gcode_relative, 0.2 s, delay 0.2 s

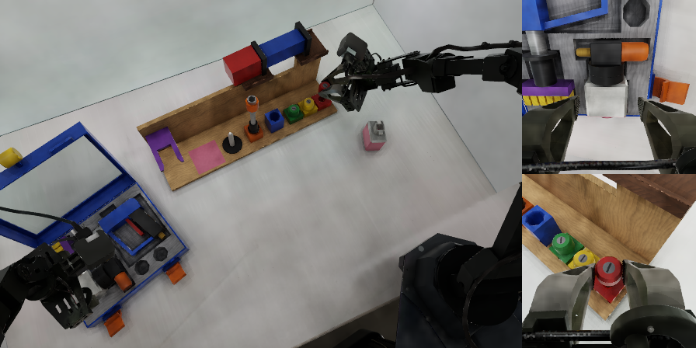R 492 -361 74, 58 46 -67, 60 -80 -2, 27. L 356 303 83, 4 1 -100, -99 -16 -5, 67. Camera 153 15 763, 31 -17 -94, -51 -86 -1

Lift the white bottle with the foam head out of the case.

T1 G91 G1 X0.0 Y0.0 Z0.0 A0.0 B0.0 C0.0 S0.0
T2 G91 G1 X0.2 Y-0.4 Z0.0 A0.0 B0.0 C0.0 S67.8
